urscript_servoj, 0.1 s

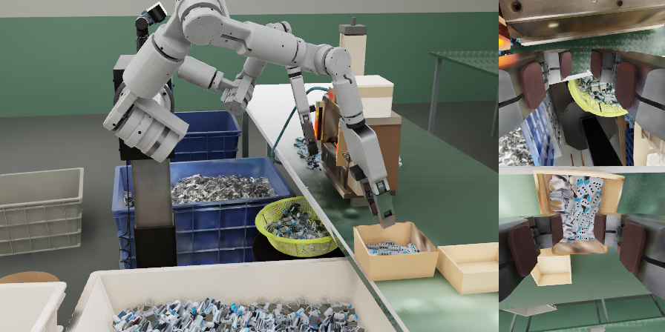R joints 52 64 -63 -82 -41 -53 21, 614 -524 148, 35 8 -94, -1 100 8, 54. L joints -155 -101 137 -88 -43 118 -61, 582 86 129, 23 -18 -96, -19 -97 13, 39. Camera 84 -1769 769, 13 93 -34, 99 -14 0
servoj([0.9106, 1.1219, -1.1022, -1.4246, -0.7189, -0.9243, 0.3617]) # right
rq_move(119) # right
servoj([-2.7072, -1.7662, 2.3904, -1.5366, -0.7535, 2.0531, -1.0590]) # left
rq_move(157) # left

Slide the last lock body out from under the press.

servoj([0.9241, 1.1232, -1.0960, -1.4189, -0.7086, -0.9502, 0.3592]) # right
rq_move(126) # right
rq_move(164) # left
